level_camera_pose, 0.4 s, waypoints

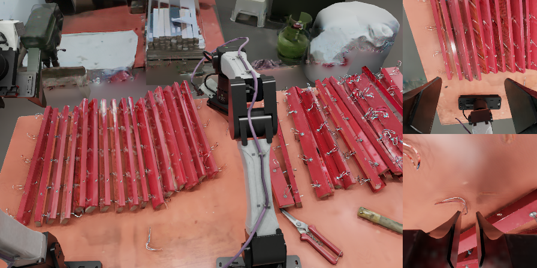R 105 735 649, 0 100 3, 58 -3 81, 20. L -381 443 450, 1 88 48, 100 -1 0, 87. Camera 764, 0 78 63, 100 0 0
R526684412500600503558497581020 L405611362501588548600499500087

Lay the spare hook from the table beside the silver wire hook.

R527687411501600500558499581020
